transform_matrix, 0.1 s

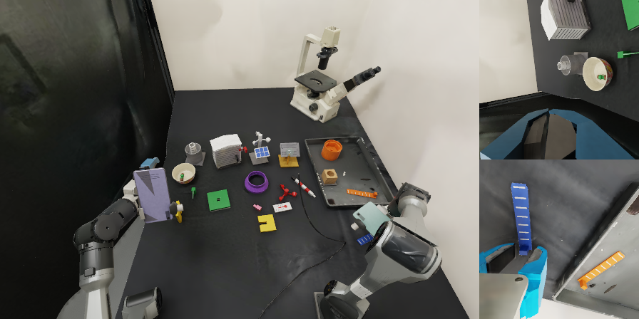R 261 -550 23, 11 -23 -97, 91 41 0, 38. L 330 258 268, 87 -16 -47, -47 8 -88, 48. Camera -112 -6 858, 66 1 -75, 1 -100 -1
right matrix: -0.397 0.911 0.109 0.261 0.881 0.412 -0.234 -0.550 -0.258 0.003 -0.966 0.023; gripper: 0.038
left matrix: -0.178 -0.465 0.867 0.330 -0.984 0.077 -0.161 0.258 0.008 -0.882 -0.472 0.268; gripper: 0.048

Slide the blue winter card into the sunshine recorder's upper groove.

right matrix: -0.388 0.916 0.101 0.256 0.886 0.401 -0.234 -0.552 -0.254 -0.002 -0.967 0.019; gripper: 0.039
left matrix: -0.179 -0.466 0.867 0.331 -0.984 0.076 -0.162 0.258 0.010 -0.882 -0.472 0.268; gripper: 0.049
